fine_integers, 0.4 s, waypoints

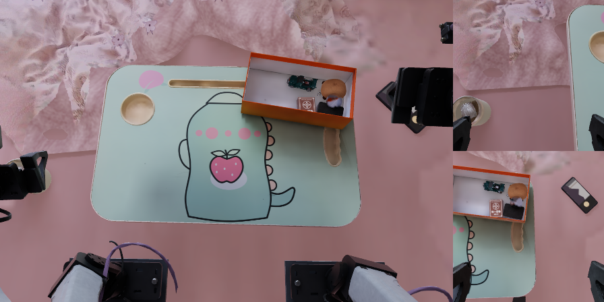R 275 -281 510, 49 -2 -87, -4 -100 1, 90. L 222 393 346, 71 3 -71, 5 -100 1, 90. Camera 70 -5 920, 28 1 -96, 1 -100 -1
27533,-28121,51017,30248,-504,7856,8960,22203,39259,34630,-28956,-788,-11994,8960

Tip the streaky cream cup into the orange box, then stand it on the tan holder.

27533,-28120,51017,30248,-504,7856,8960,20303,47577,25814,-26021,623,-16339,8960
